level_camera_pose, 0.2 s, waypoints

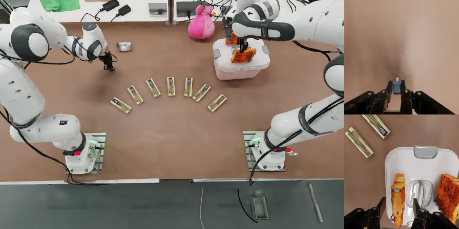R 380 778 722, 24 97 3, -9 0 100, 53. L -408 1013 752, -1 100 1, 2 -1 100, 17. Camera 1052, 0 93 38, 100 0 0
R595694430524597503491500600053 L398753438499600501502499600017

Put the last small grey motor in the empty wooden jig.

R595676430523597502491500600052 L408741434502600499530501595000
